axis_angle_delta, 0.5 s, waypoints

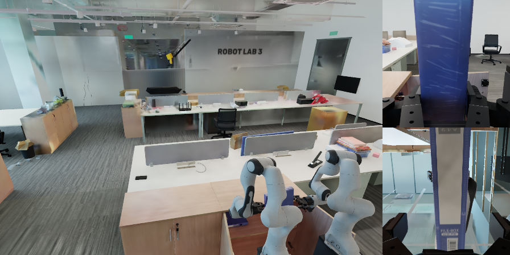R 313 -128 556, -1 100 1, -100 -1 0, 85. L 312 113 556, 0 -100 0, -100 0 0, 35. Camera -791 967 1750, 91 -17 -37, -19 -98 0

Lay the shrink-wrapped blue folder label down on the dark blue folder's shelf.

right position: -0.1 4.9 -0.6; rotation: 0.99 0.14 0.00 0.9; gripper: 4.5
left position: 0.0 0.0 -0.1; rotation: 0.95 0.17 0.27 0.2; gripper: 0.0
